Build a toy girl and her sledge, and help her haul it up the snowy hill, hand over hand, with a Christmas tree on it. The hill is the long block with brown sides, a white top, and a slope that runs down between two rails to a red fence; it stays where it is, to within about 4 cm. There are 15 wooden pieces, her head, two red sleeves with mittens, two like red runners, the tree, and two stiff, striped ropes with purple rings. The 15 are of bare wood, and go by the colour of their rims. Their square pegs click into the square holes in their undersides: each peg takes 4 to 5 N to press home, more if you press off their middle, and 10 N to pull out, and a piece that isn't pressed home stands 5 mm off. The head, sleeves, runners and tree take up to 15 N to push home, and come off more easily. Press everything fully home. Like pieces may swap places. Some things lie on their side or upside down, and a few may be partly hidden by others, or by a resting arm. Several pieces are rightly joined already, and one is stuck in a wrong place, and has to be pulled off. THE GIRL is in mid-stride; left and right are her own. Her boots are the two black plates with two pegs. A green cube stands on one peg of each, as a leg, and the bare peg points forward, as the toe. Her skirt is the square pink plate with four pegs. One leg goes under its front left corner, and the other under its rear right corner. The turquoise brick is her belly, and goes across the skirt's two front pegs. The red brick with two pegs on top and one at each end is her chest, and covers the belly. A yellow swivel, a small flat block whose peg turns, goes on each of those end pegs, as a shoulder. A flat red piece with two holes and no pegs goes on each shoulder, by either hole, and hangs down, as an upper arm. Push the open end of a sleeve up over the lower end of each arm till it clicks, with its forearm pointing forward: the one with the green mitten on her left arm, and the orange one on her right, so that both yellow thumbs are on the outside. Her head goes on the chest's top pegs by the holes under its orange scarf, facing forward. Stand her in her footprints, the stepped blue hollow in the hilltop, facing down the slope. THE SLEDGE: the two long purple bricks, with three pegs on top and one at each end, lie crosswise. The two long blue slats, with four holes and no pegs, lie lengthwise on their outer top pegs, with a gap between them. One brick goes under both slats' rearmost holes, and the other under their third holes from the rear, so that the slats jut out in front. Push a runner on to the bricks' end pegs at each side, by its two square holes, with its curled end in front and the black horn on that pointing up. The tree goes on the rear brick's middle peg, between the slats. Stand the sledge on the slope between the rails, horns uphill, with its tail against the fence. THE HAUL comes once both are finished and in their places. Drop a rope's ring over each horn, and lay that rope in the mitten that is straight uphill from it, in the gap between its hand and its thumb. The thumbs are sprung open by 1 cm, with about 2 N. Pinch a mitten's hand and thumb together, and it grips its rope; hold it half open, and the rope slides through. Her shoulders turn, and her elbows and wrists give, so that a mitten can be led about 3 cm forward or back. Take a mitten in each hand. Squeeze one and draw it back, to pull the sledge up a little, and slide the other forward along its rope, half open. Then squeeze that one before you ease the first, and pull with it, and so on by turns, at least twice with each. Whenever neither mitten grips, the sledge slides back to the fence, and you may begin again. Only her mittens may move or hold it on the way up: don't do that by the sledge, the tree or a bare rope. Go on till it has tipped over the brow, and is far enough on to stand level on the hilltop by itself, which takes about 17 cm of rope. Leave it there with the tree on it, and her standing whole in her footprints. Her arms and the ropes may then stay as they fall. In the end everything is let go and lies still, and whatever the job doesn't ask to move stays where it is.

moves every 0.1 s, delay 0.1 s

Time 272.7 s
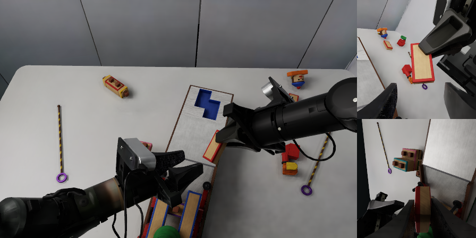C554 R524612317434572520573568494015 L509613306586518549549443434050

R499499502 L499497501
R499499502 L499498501
hold
hold
